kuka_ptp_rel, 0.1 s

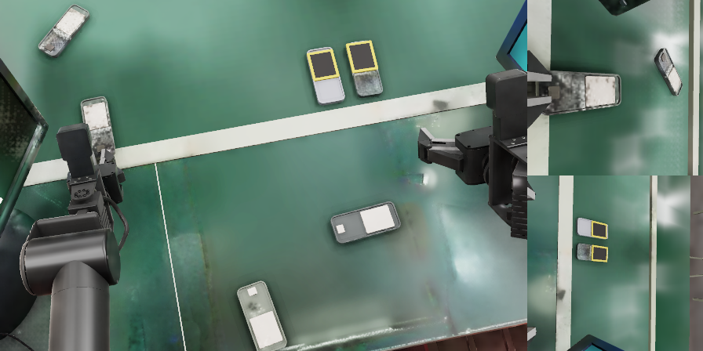R joints -7 -58 16 -125 -91 41 -51, 477 -276 260, 75 2 -66, 3 -100 0, 106. L joints -26 11 -13 -55 19 29 6, 623 265 27, 75 1 -66, 1 -100 0, 15. Camera 134 69 1131, 34 -7 -94, -19 -98 0

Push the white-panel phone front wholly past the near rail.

R: GRIP(106.6)
L: PTP_REL {A1 -1.21, A2 -0.30, A3 -0.13, A4 2.05, A5 -0.24, A6 -0.78, A7 -0.35}
L: GRIP(15.2)
